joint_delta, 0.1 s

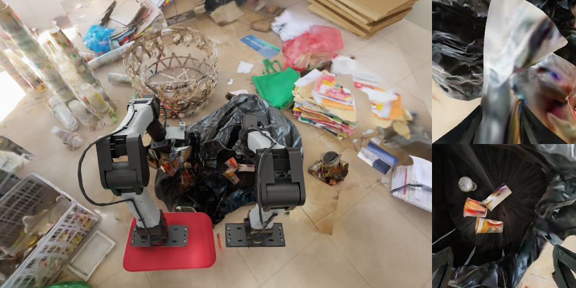R joints 2 93 50 -34 8 43, 307 -182 271, 22 -14 -97, -66 -75 -4, 97. L joints 4 105 78 -66 10 87, 322 159 325, -3 -18 -98, -99 -10 5, 36. Camera -110 -32 1089, 51 0 -86, -1 -100 0

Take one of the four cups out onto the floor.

R541590514542522559501 L518491523491494529493
